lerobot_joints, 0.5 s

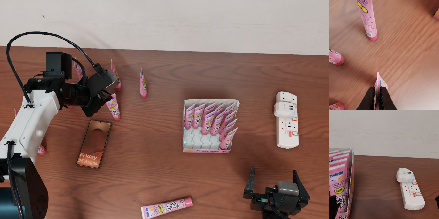R joints 4 1 1 -4 10 -7, 242 -267 196, 99 -12 -6, -11 -98 15, 96. L joints 2 113 91 -44 34 52, 467 187 152, 36 -53 -77, -83 -56 -1, 4. Camera 75 -4 878, 44 2 -90, 4 -100 0
{"right_j1.pos": 4.2, "right_j2.pos": 1.0, "right_j3.pos": 1.5, "right_j4.pos": -4.0, "right_j5.pos": 10.4, "right_j6.pos": -7.3, "right_grip.pos": 100, "left_j1.pos": 2.1, "left_j2.pos": 112.7, "left_j3.pos": 91.1, "left_j4.pos": -44.5, "left_j5.pos": 33.7, "left_j6.pos": 51.8, "left_grip.pos": 4}

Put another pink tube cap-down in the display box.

{"right_j1.pos": 4.2, "right_j2.pos": 1.0, "right_j3.pos": 1.5, "right_j4.pos": -4.0, "right_j5.pos": 10.4, "right_j6.pos": -7.3, "right_grip.pos": 100, "left_j1.pos": 0.2, "left_j2.pos": 110.0, "left_j3.pos": 99.2, "left_j4.pos": -54.5, "left_j5.pos": 32.7, "left_j6.pos": 49.3, "left_grip.pos": 0}
